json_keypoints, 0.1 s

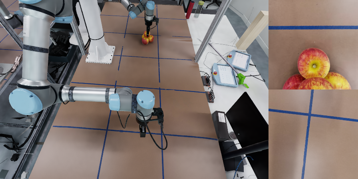R 434 -837 203, -1 -5 -100, 8 -100 5, 88. L 472 260 95, 0 0 -100, -2 -100 0, 87. Camera 399 -1114 996, -2 57 -82, 100 6 1
{"right": {"points": [435.4, -830.9, 323.0, 429.5, -783.4, 200.5, 438.6, -890.5, 205.8]}, "left": {"points": [472.2, 260.3, 214.9, 471.3, 206.7, 95.0, 473.3, 313.7, 94.9]}}

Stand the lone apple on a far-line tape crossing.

{"left": {"points": [471.2, 261.1, 209.6, 470.7, 228.4, 89.4, 472.0, 295.6, 89.9]}}
